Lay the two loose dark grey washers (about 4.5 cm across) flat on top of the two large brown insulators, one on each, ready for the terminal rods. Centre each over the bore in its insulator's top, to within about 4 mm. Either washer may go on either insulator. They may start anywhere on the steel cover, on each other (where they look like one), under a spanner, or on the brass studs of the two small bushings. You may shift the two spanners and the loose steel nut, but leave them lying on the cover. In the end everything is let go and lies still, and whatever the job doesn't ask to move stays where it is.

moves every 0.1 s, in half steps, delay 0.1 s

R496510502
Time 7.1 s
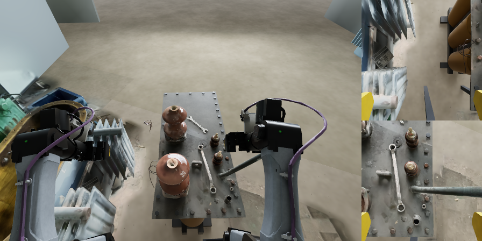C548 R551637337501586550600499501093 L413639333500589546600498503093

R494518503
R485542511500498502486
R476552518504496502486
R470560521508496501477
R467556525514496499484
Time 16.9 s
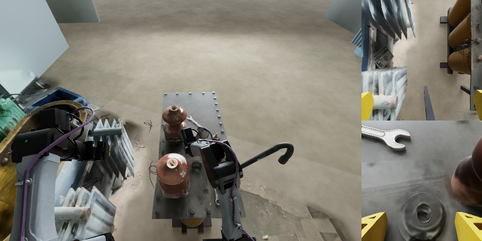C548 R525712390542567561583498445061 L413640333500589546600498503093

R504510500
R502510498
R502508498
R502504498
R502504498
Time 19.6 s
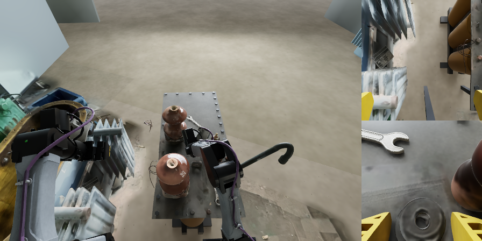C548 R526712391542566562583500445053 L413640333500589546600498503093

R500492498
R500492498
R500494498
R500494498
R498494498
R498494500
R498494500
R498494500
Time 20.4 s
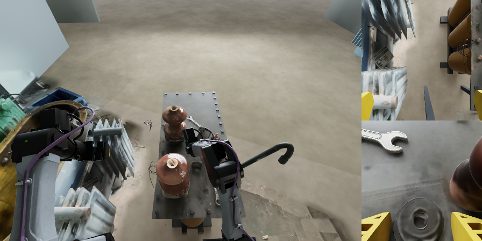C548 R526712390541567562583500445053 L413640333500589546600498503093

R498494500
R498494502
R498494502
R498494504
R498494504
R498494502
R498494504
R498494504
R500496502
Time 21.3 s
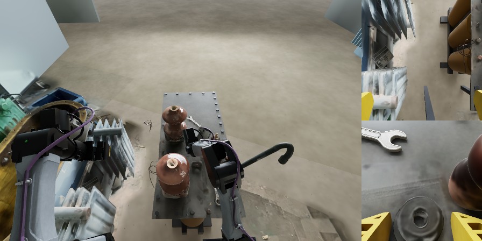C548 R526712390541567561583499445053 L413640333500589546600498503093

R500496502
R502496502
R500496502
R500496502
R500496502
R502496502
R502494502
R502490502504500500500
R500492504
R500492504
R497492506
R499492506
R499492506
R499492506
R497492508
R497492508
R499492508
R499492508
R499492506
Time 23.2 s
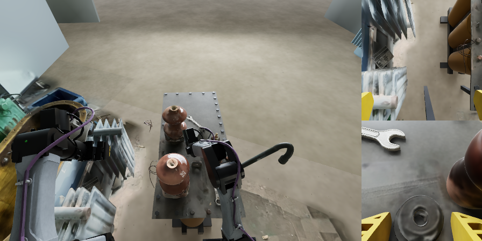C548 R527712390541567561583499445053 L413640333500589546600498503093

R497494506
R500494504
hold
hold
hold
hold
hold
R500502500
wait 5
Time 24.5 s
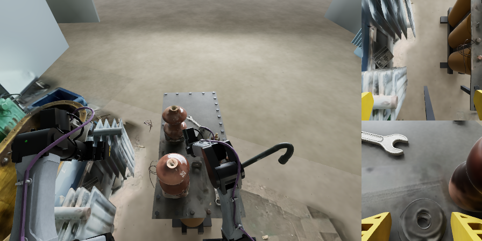C548 R526711390541567563583501445053 L413640333500589546600498503093

R500504498
R500504498
R500504498
R502504498
R502504498
R500504498
R500504498
R502504498
R502504498
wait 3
R500502500498500500495
R500502500498500498495
R500502500498500498493
R500502500498500500494
hold
hold
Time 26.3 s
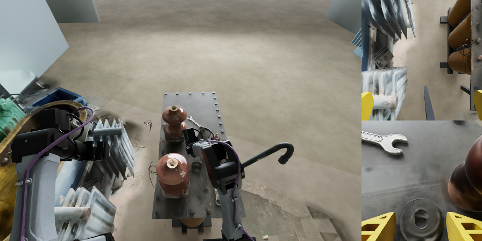C548 R527711390541566562583500445044 L413640333500589546600498503093

hold
hold
R500502500498500500495
R500502500498500500495
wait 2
R498504500
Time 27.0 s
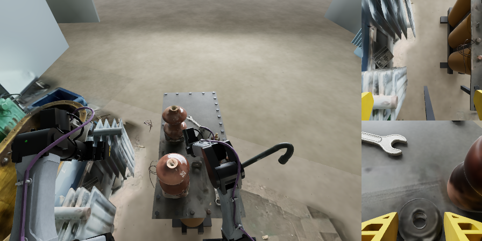C548 R527711390542566562583500445039 L413640333500589546600498503093

R498504500
R498504500
R498504500500500500495
R498504500500500500495
hold
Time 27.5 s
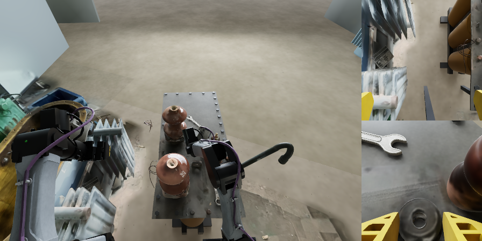C548 R527711390542567562583499445036 L413640333500589546600498503093

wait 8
R500506500498498502500
R497506494494492503500
R491506487491486505500
R487506485491486505500
R486508479487482507500
R485508472485480509500
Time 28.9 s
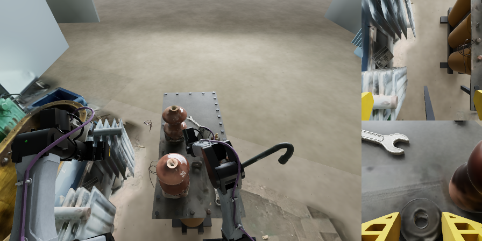C548 R526711390541567562584499446035 L413640333500589546600498503093

R483508466481476510500
R485508466481478510500
R485508464481478510500
R488508463481480508500
R490508463483484508500
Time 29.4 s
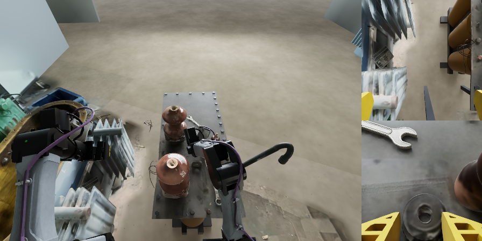C548 R525711390534570563588500453035 L413640333500589546600498503093

R491508465485486507500
R493508467485490507500
R495508467487492505500
R497508468487492505500
R497508468487492505500
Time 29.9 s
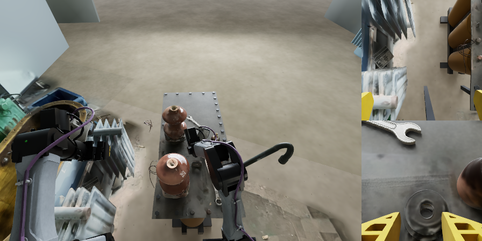C548 R524711389531571563590500456035 L413640333500589546600498503093

R497506474489494505500
R500506484492496503500
R503502494
hold
hold
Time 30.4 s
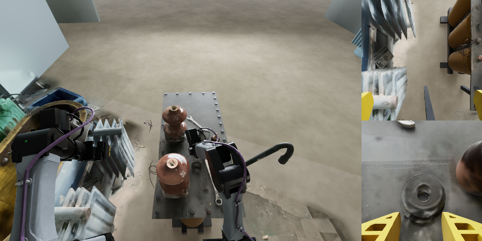C548 R523713385527576560591500459035 L413640333500589546600498503093

hold
hold
R502490500500502498524
R502482500500502498524
R505482507502506498513
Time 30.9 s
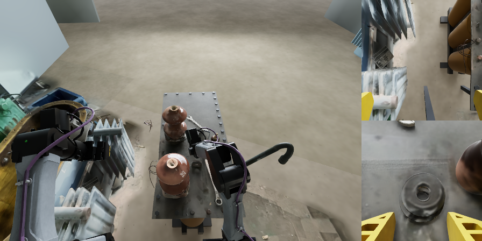C548 R523713385527576559591499459051 L413640333500589546600498503093

R505480515504512498500
R508482525506516501500
R509484533506520499500
R510490539510518499500
R512502539510514497500
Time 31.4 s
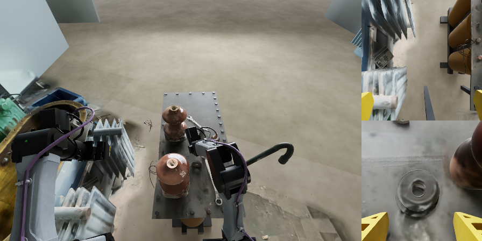C548 R524711384528578555590499457058 L413640333500589546600498503093

R515514532509512495500
R513514531509512495500
R509504533511510495500
R509500533513510495500
R509500531513510495495
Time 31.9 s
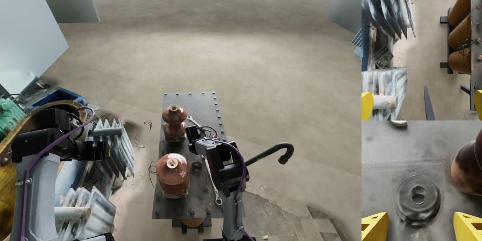C548 R524713385529579554589499455058 L413640333500589546600498503093

R509500529513510495495
R509500529513510495493
R509500529511510495493
R507500527510508497493
R504500517506506497493
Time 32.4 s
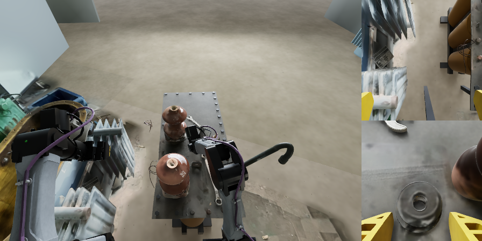C548 R525713387530577556588499453048 L413640333500589546600498503093

R505500511506504499493
R503500508504504498493
R501500506502502498495
R500500504502500500495
R494500497500494500506
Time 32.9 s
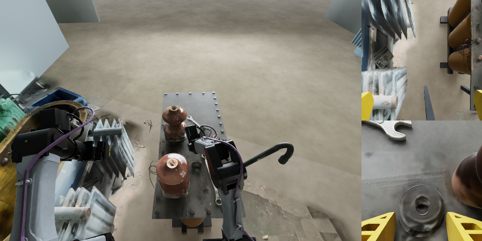C548 R526712389533576557587499451043 L413640333500589546600498503093

R489500491500490500500
R485500486500486500500
R482500480500482500500
R478500474498478502500
R481500472494480501500
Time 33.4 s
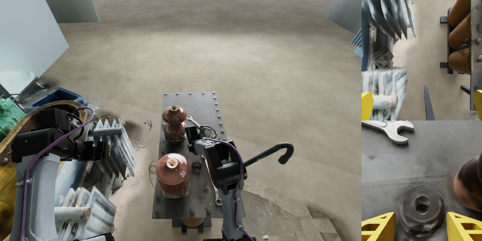C548 R526712389532573560588500452043 L413640333500589546600498503093

R477500468492478501500
R473500463490476503500
R475500463490478503500
R475500465488480503500
R477500470488482503500
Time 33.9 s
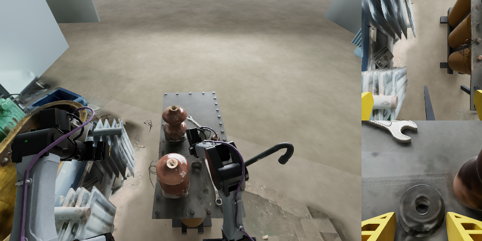C548 R525712389530572563590500456043 L413640333500589546600498503093

R477500470487484505500
R477500470489484505500
R477500470489484505500
R478500476489486505500
R481500484492490503500
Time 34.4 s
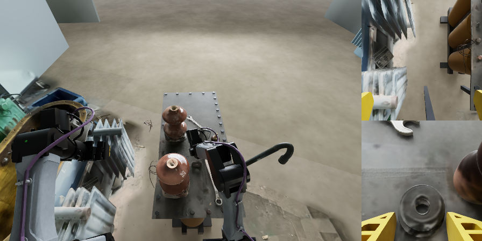C548 R524712386527574562592500460043 L413640333500589546600498503093

R487498493496494502500
R492498495
hold
hold
hold
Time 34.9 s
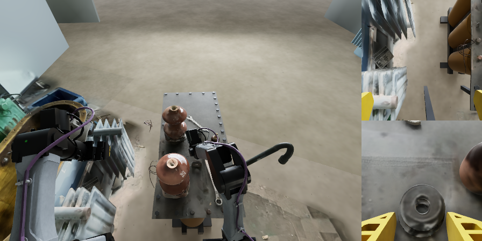C548 R523712385524576560593499463043 L413640333500589546600498503093

hold
R502498502502502500514
R502498502502502500514
R502498502502502500510
R502498504
R504498504
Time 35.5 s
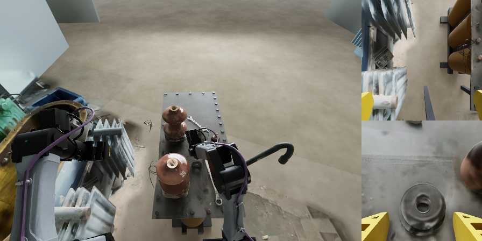C548 R522713384524576560593499464057 L413640333500589546600498503093

R504498504
R503494506
R505490509
R511486515502508500500
R514482523502512500500
R514482523502512500500
R517484530504516498500
R521492532504520498500
R523496532504522498500
R525510529504520496500
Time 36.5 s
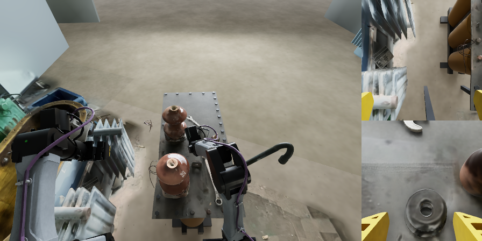C548 R522709386525577559592501460057 L413640333500589546600498503093

R524524518501518494500
R524524516501516494500
R524520518503514494500
R522514520505512494500
R520510522505510494500
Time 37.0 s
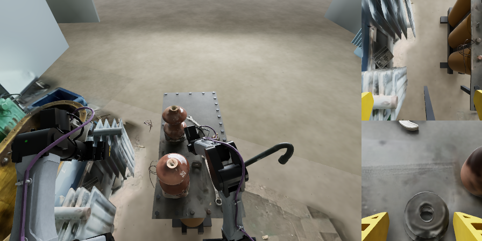C548 R522712387527578557590501457057 L413640333500589546600498503093

R520508522505510494500
R520508522507510495500
R520506522507510495500
R520506522507510495500
R518502522507508495500
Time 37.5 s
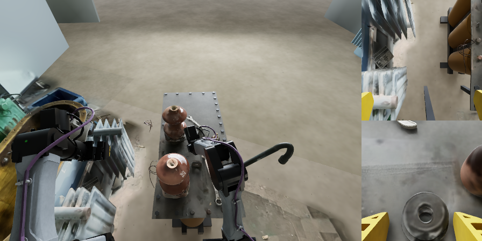C548 R523712387528577557590500456057 L413640333500589546600498503093

R515502516504506496500
R509502507
R504502502
hold
hold
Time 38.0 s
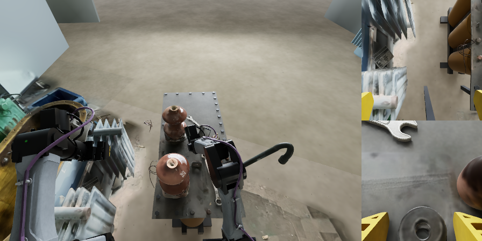C548 R525713390532575558588499453057 L413640333500589546600498503093

hold
R498504498
R498504498
R498504498500500500495
R498504498500500500495
R500504498498500500493
R498504496498500500493
R498504496498500500493
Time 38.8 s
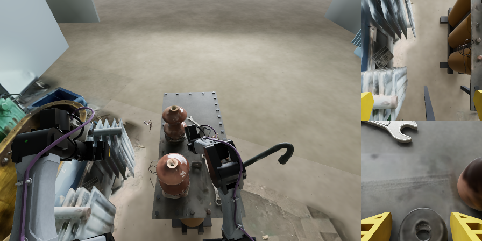C548 R525713390532575558588500452050 L413640333500589546600498503093

R500504496498500500493
R498504496498500500493
R498504496498498500493
R498504496498498502495
R498504496498498502495
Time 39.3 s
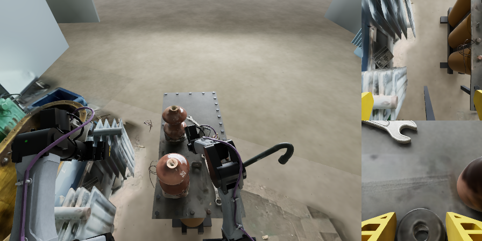C548 R525713390532575558588499452043 L413640333500589546600498503093

R498494502502500502506
R497482508506500501500
R495468508508500503500
R493454507512500503500
R494454501510500503500
R494454497510500505500
R496454498510500505500
R496454498510500505500
R496454498510500503500
R496454500510500503500
R496454500510500503500
R496456502510500503500
R493464505508498503500
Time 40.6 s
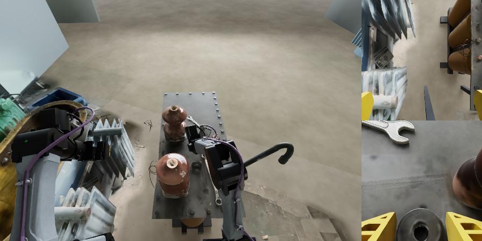C548 R525710389532574559588501452043 L413640333500589546600498503093

R496480504
R496496502
R496504500
R496504500
R498504500
R498504500
R500504500
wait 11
R500494496
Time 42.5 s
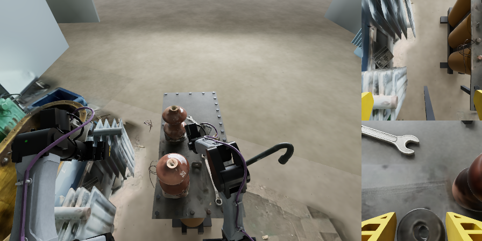C548 R524706390531573561588503452043 L413640333500589546600498503093

R501484492500496500500
R500456478498488498500
R500426464500480496500
R497388447502470496500
R492368437504464496500
R485372424500456496500
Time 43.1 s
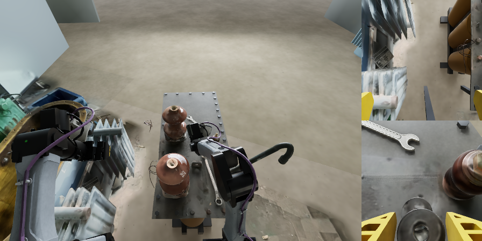C548 R524697383526573563592501461043 L413640333500589546600498503093

R480388416496452496500
R471404403492448495500
R464414396490444495500
R456420391490442495500
R452424391490444497500
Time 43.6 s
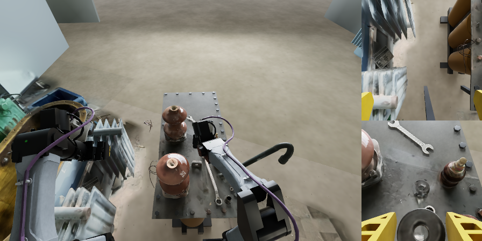C548 R521673368507572569599501489043 L413640333500589546600498503093

R447432386490444497500
R443436382490442497500
R444440392492448497500
R449440407496454500500
R452442421498460502500
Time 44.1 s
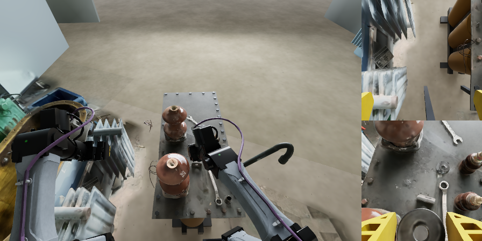C548 R511660347486575565597499523043 L413640333500589546600498503093

R453444425500464502500
R451446425500464502500
R455446427502468504500
R469454447502476504500
R474460455502482504500
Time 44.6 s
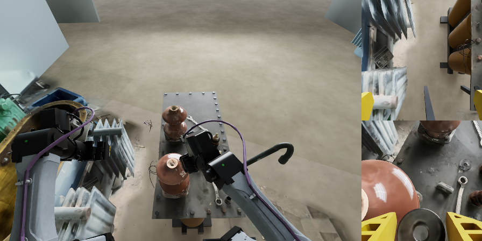C548 R502653333473577558589498545043 L413640333500589546600498503093

R475464463502484504500
R473464465503484506500
R479462470505486507500
R482462474505490509500
R482462478505490509500
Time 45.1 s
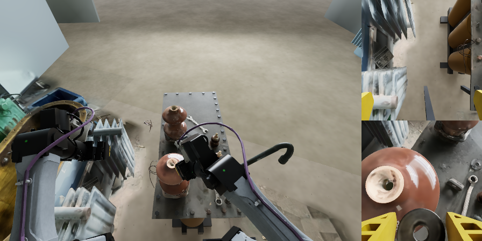C548 R498651326468578554584498553043 L413640333500589546600498503093

R485466484505494509500
R487466487505494509500
R487466487505494509500
R485464484505494509500
R485464486507494509500
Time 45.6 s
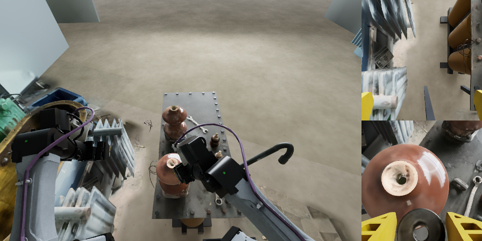C548 R497650323466579552582498557043 L413640333500589546600498503093

R489466491507496509500
R494468495505500509500
R496470498505500509500
R496470500505500511500
R494476499505500509500
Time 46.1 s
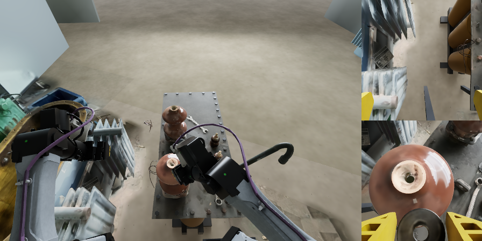C548 R495649322464578551580498559043 L413640333500589546600498503093

R496484500503500506500
R496490502
R496496502
R496498502
hold
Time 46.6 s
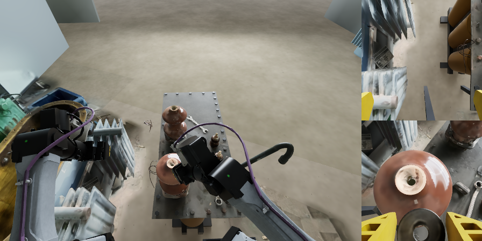C548 R495646322462576553581499559043 L413640333500589546600498503093

hold
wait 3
R493500505
R489502511
R476506522
R465512531
